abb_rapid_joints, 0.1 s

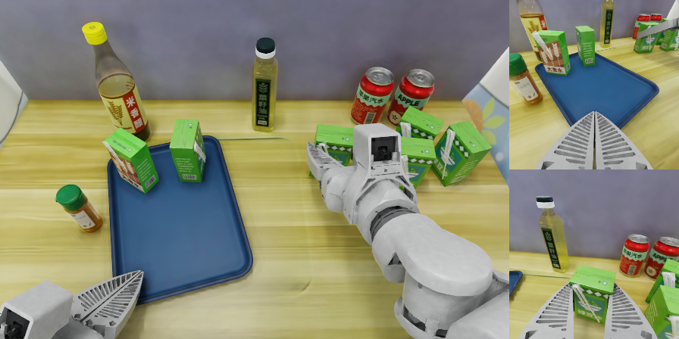R joints -76 6 -26 -122 2 -56 -22, 600 -10 70, 87 11 -49, 12 -99 0, 64. L joints 122 23 -31 -139 -19 37 -31, 381 301 19, 73 -32 -60, -40 -91 -1, 0. Camera 208 121 556, 58 0 -82, 1 -100 0
T_ROB_R: MoveAbsJ [-76.3,6.4,-25.8,-121.7,2.1,-56.4,-21.7], vmax, fine, tool0;
T_ROB_R: g_MoveTo 64.4;
T_ROB_L: MoveAbsJ [122.0,22.9,-30.8,-139.0,-19.1,36.6,-31.2], vmax, fine, tool0;
T_ROB_L: g_MoveTo 0.0;

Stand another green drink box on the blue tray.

T_ROB_R: g_MoveTo 56.9;
T_ROB_L: MoveAbsJ [122.1,23.0,-30.8,-139.0,-19.1,37.2,-31.2], vmax, fine, tool0;
